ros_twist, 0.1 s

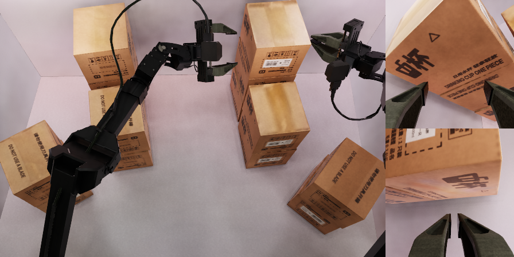R 594 -313 314, 71 64 -29, 35 3 93, 6. L 578 -100 292, 34 -88 -34, -76 -5 -64, 69. Camera 11 1 985, 44 0 -90, 0 -100 0

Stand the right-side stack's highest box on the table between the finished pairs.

right_twist: {linear: {x: 0.000, y: 0.000, z: 0.000}, angular: {x: 0.00, y: 0.00, z: 0.00}}
right_gripper: {position: 0.006}
left_twist: {linear: {x: 0.004, y: 0.003, z: -0.001}, angular: {x: 0.03, y: 0.00, z: 0.01}}
left_gripper: {position: 0.069}
